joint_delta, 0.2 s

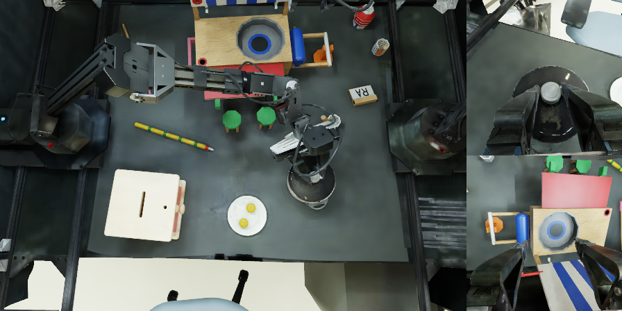R joints -38 8 -16 18 97 -134, 192 -109 283, -24 19 -95, -14 96 23, 59. L joints 5 48 -29 116 -63 -84, -119 -155 101, -77 -37 -51, -44 90 1, 26. Camera -239 26 818, 22 1 -97, 2 -100 -1

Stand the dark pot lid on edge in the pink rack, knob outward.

R500500500500500500501 L522387612521487615490
